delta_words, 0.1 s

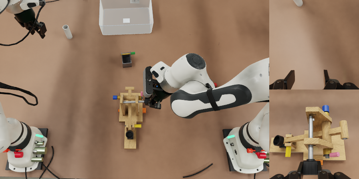R 52 945 381, -43 90 -2, -1 2 100, 28. L -458 824 669, 1 100 0, 91 -1 -41, 54. Camera 1154, -1 91 42, 100 1 0

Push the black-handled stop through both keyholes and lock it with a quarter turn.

R left 4 down 5 away 3 tipaway 1 close 28 L right 0 close 1
